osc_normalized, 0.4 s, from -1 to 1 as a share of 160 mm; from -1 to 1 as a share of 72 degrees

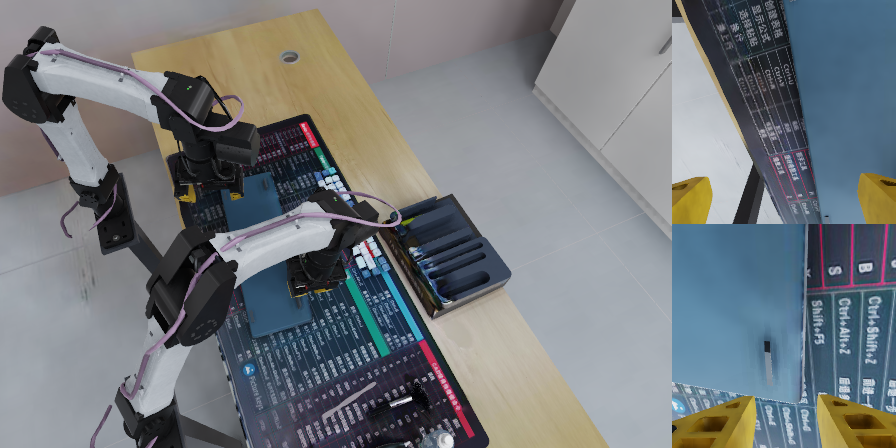R 344 -139 73, -25 1 -97, 96 -10 -25, 30. L 233 88 163, -9 2 -100, 96 -28 -9, 71. Camera 258 -460 884, 21 46 -86, 92 -40 1

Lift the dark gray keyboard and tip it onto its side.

[-0.074, -0.002, -0.122, -0.006, 0.028, 0.000, 0.37, 0.000, 0.000, 0.000, 0.000, 0.000, 0.000, -0.49]
